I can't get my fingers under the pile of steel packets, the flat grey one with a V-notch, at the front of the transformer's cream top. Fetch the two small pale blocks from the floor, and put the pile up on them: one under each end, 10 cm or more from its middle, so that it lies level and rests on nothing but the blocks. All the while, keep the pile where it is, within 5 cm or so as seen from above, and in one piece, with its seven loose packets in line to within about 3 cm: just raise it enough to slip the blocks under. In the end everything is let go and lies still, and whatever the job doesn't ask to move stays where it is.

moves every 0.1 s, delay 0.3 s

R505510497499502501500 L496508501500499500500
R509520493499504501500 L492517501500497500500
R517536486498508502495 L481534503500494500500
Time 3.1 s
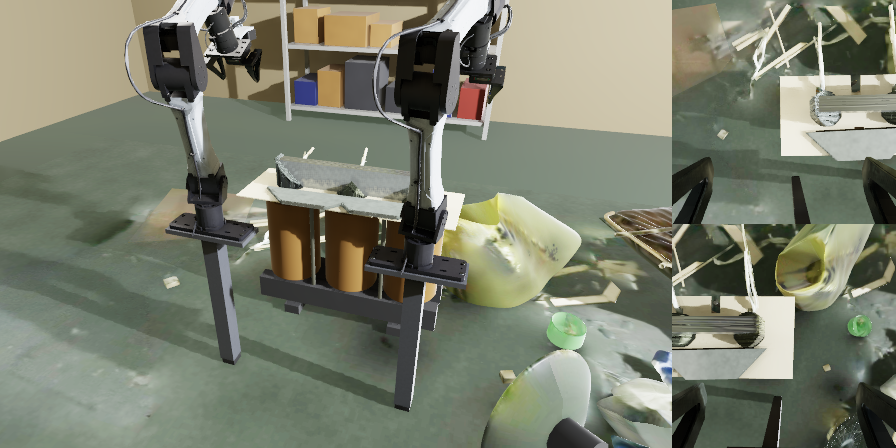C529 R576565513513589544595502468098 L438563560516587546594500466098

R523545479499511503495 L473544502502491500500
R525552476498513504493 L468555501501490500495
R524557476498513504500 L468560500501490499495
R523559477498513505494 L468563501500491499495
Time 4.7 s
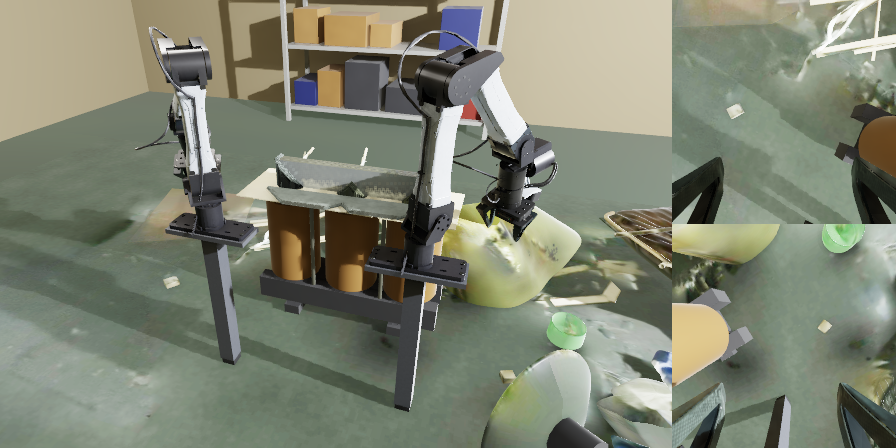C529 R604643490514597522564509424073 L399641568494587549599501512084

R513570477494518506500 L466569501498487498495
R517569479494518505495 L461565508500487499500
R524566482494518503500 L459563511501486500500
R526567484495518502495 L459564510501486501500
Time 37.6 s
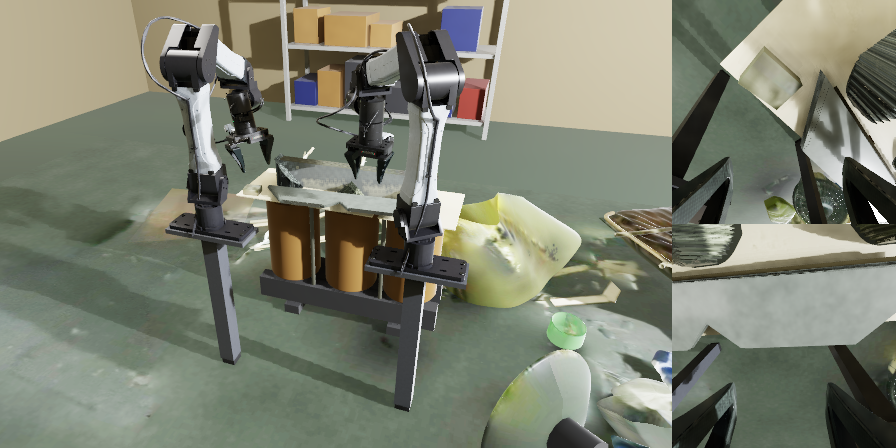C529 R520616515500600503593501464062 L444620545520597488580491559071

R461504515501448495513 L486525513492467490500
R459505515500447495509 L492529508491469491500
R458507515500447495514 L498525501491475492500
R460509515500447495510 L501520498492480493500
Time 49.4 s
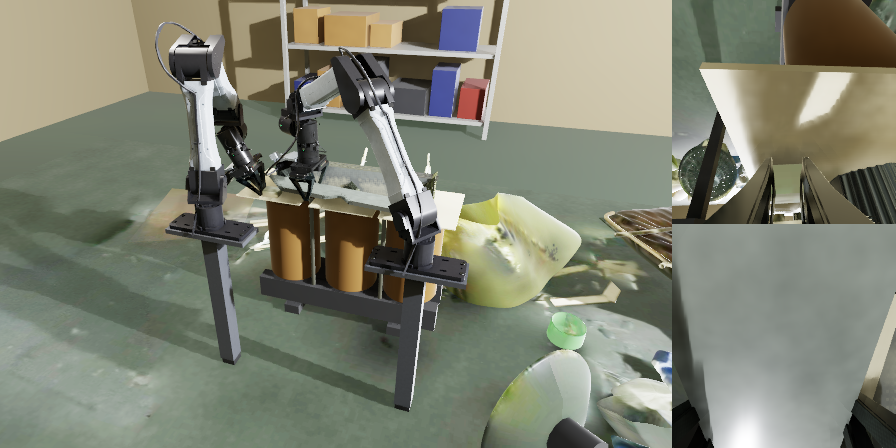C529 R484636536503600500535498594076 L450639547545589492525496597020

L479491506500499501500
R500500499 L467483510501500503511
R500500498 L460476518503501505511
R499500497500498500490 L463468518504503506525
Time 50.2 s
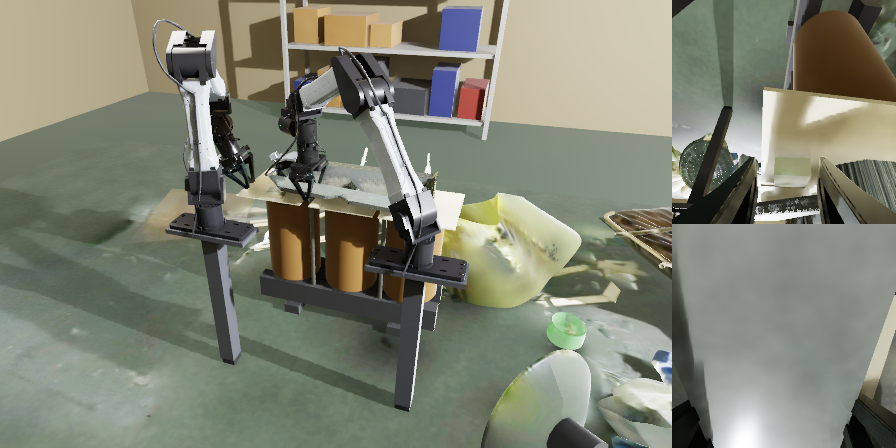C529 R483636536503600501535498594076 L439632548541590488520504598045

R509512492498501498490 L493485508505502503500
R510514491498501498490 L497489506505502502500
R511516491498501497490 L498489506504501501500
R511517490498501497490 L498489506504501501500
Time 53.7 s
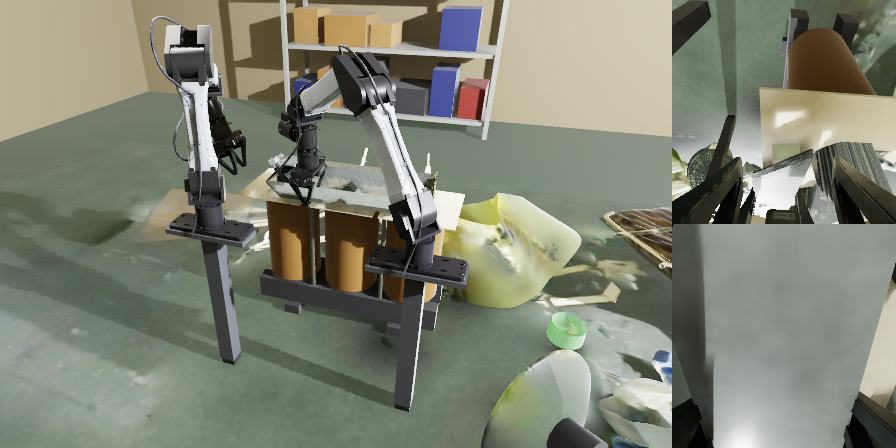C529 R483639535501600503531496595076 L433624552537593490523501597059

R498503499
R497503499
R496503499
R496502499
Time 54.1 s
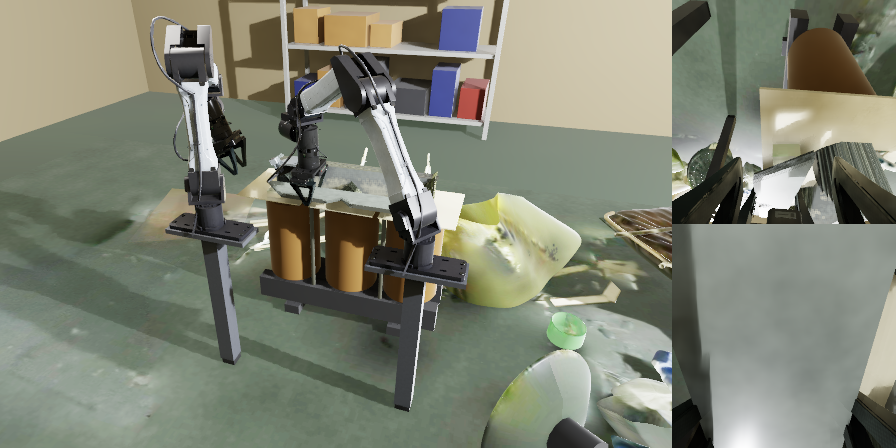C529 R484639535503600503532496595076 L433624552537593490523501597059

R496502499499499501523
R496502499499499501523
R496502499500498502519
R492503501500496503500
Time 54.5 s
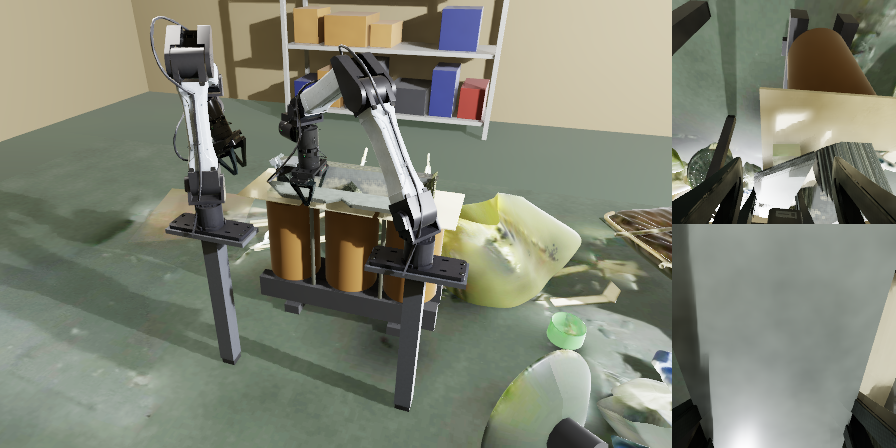C529 R484639535503600503533496594077 L433624552537593490523501597059

R493503500500495503500
R494503498499495502500
R495489498499496502500
R496476496499497501500
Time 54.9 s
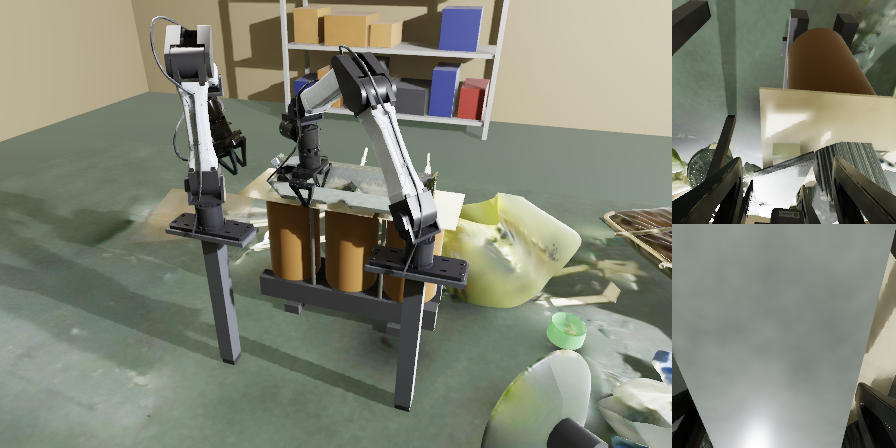C529 R485639535505600503536495593097 L433624552537593490523501597059

R498461495
R500450495501499503500
R518452488504511506500
R534460481506523509500
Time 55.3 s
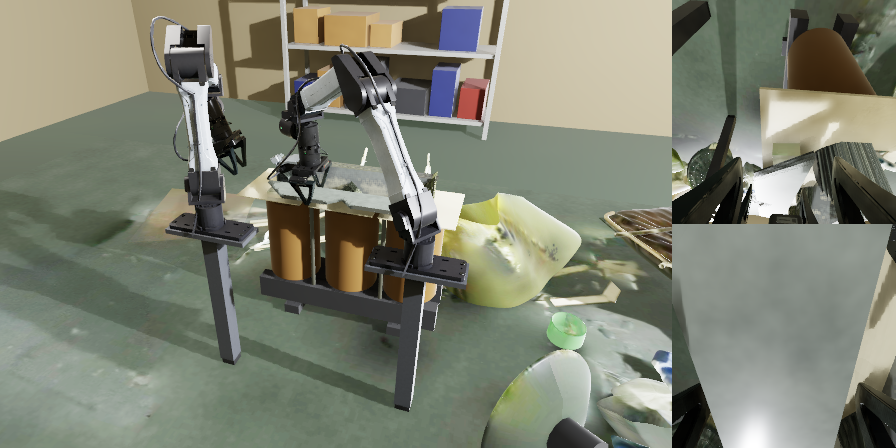C529 R486635534506600502534496594097 L433624552537593490523501597059

R555471469505534509500
R564480464503540508500
R565486461501542508500
R564488462501542509500
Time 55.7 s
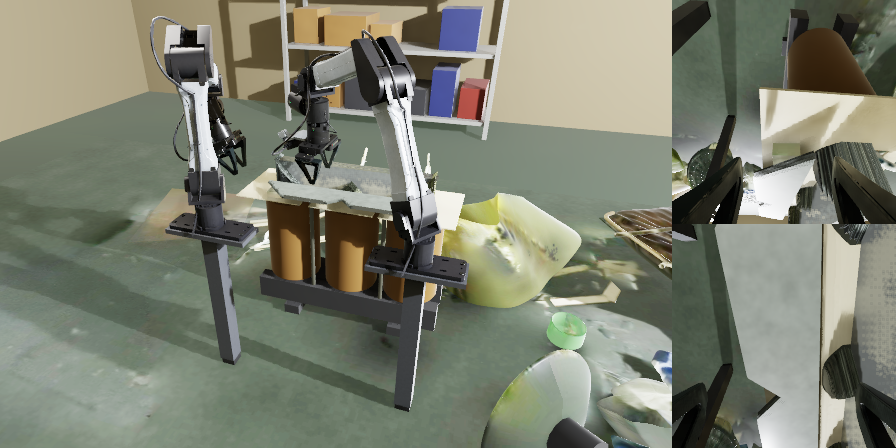C529 R493618530500600509544492589097 L433624552537593490523501597059

R562488464502541509500
R560489465502540509500
R551493467500534508500
R542497471499529508500
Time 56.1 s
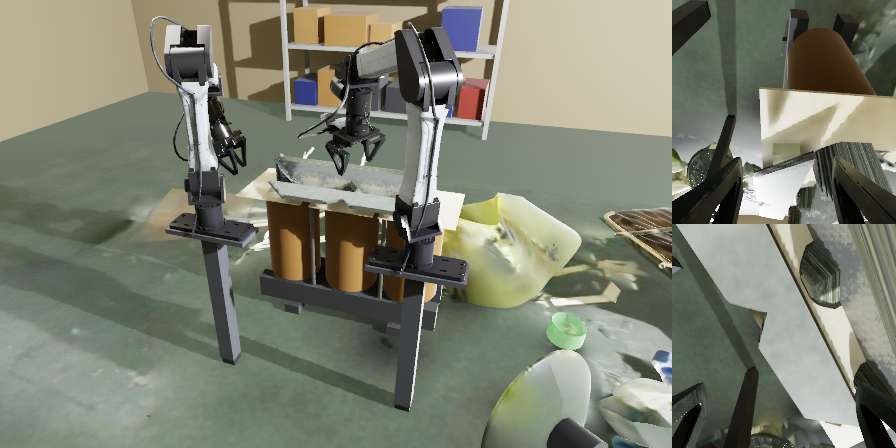C529 R515609519496598518578491562097 L433624552537593490523501597059

R528502478497521506500
R518506483496515505500
R508510488495508504500
R502512490494504503500
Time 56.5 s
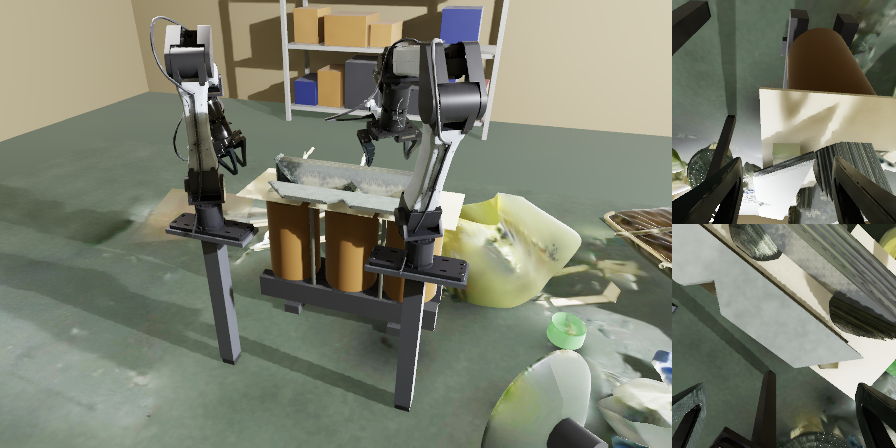C529 R533601511497596527596495529097 L433624552537593490523501597059

R499512492494502502500
R499512493494502501500
R499512493494502501500
R499512493495501501500
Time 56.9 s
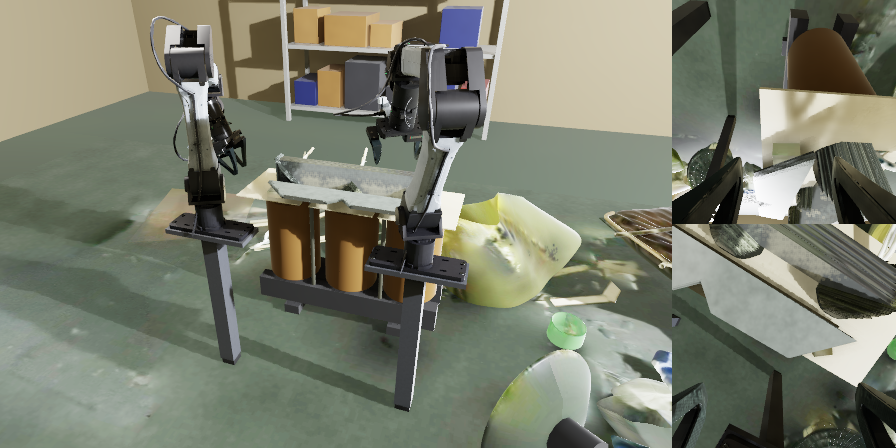C529 R537600509497596528598497521097 L433624552537593490523501597059

R499511495495501501500
R499507497497501501500
R499504499
R500503499
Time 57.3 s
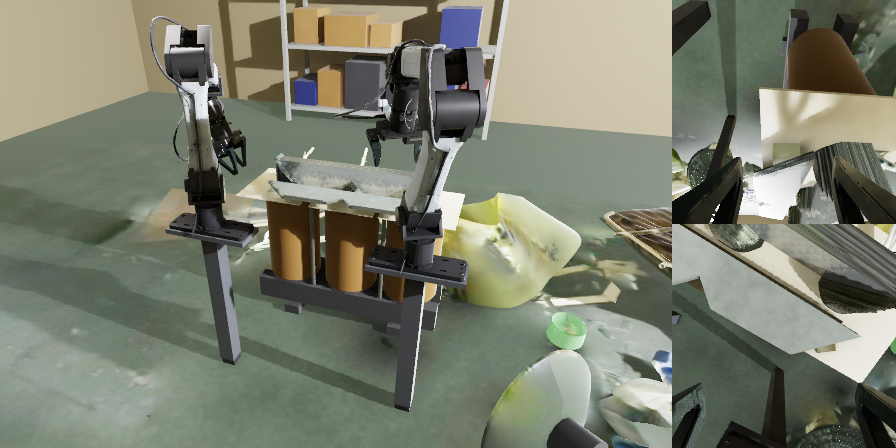C529 R537602507496597526598498520097 L433624552537593490523501597059

R500502500
hold
hold
hold
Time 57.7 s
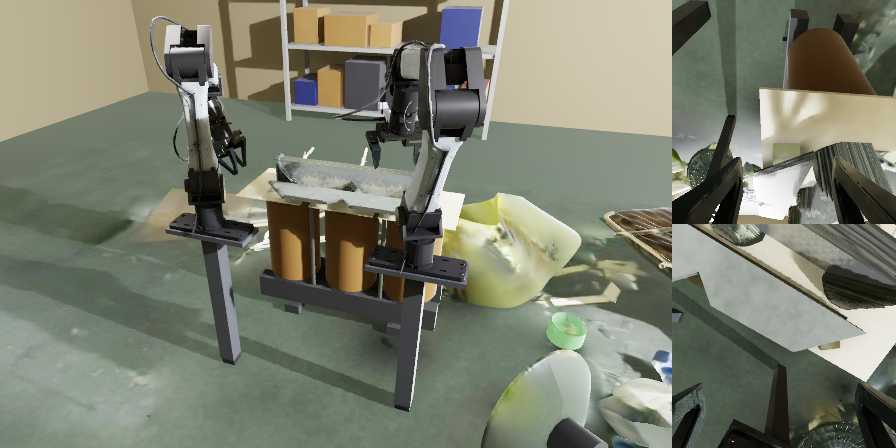C529 R536603507496597524598500519097 L433624552537593490523501597059

hold
hold
hold
hold
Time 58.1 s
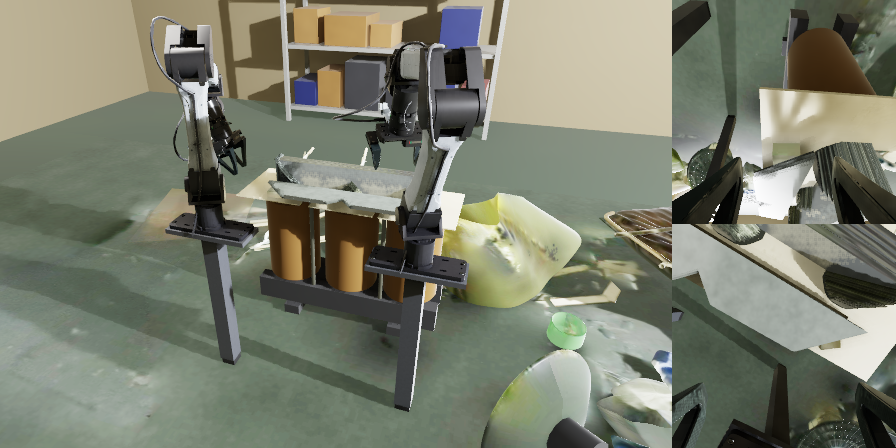C529 R536603507496597524598500519097 L433624552537593490523501597059

hold
hold
hold
hold
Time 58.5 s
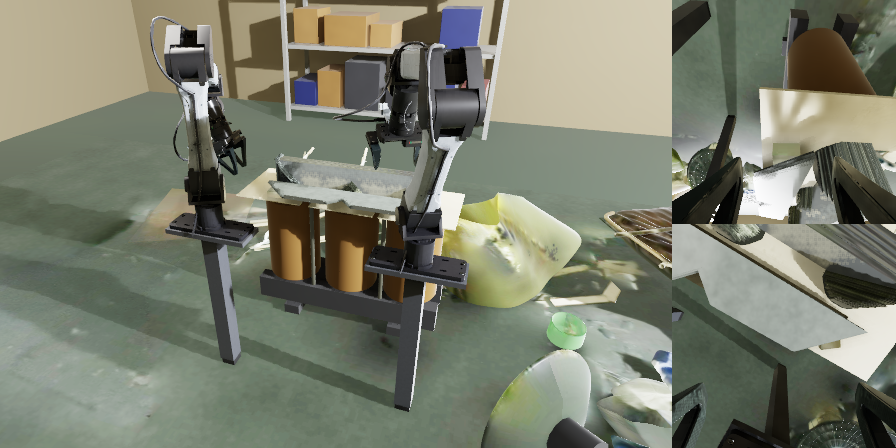C529 R536603507496597524598500519097 L433624552537593490523501597059

hold
hold
hold
hold
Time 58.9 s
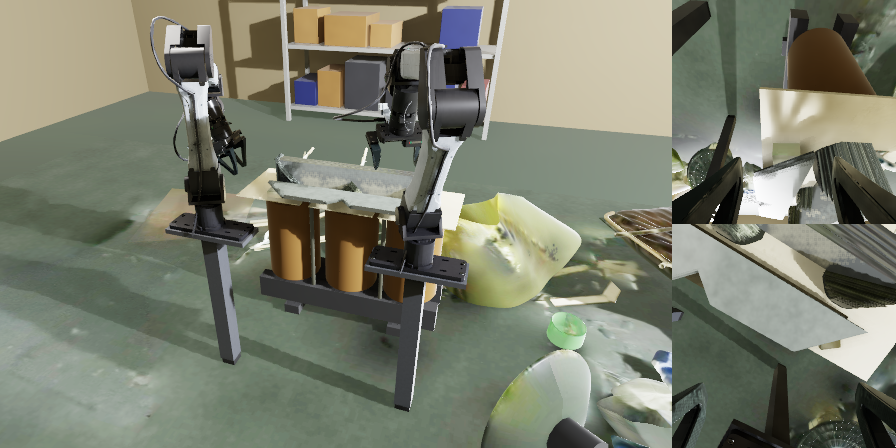C529 R536603507496597524598500519097 L433624552537593490523501597059

done
